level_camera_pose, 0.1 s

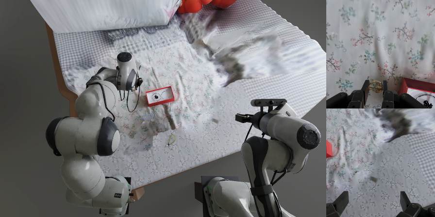R 406 797 262, 1 88 47, 100 -2 2, 88. L -174 1067 528, 0 100 2, 92 -1 40, 27. Camera 1190, 2 94 35, 100 -2 0
R601699316501588547600498502088 L457767382500600502592499540027

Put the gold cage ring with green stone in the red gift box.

L458767383502600501592497540000
